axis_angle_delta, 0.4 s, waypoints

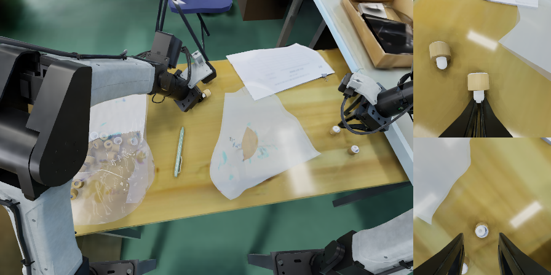R 334 -375 71, 21 31 -93, 82 -57 -1, 39. L 452 0 17, 30 -55 -78, -86 -51 2, 7. Camera 52 12 551, 45 -5 -89, -5 -100 3

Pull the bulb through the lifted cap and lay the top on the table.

right position: 0.0 -0.3 -0.8; rotation: -0.08 0.17 -0.98 0.3; gripper: 4.0
left position: 0.4 -0.2 -0.3; rotation: 0.06 -0.92 -0.38 1.2; gripper: 0.0
